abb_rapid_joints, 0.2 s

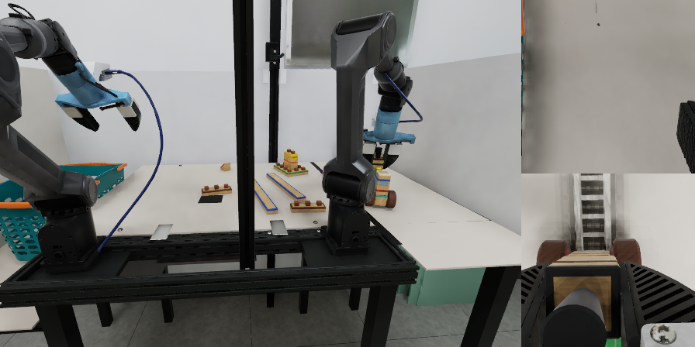R joints -48 82 -53 14 49 -38, 241 -485 102, 33 -11 -94, -30 -95 0, 31. L joints 10 42 -47 -16 60 20, 222 273 231, 67 -9 -74, -11 -99 3, 95. Camera -494 -54 318, 95 -8 -31, -9 -100 0
T_ROB_R: MoveAbsJ [-48.2,82.1,-53.1,14.1,48.8,-38.0], vmax, fine, tool0;
T_ROB_R: g_MoveTo 31.1;
T_ROB_L: MoveAbsJ [9.8,41.6,-47.2,-15.8,60.3,19.7], vmax, fine, tool0;
T_ROB_L: g_MoveTo 94.6;

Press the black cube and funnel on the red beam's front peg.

T_ROB_R: MoveAbsJ [-48.4,82.1,-52.8,14.4,48.7,-38.6], vmax, fine, tool0;
T_ROB_R: g_MoveTo 0.3;
T_ROB_L: g_MoveTo 95.5;
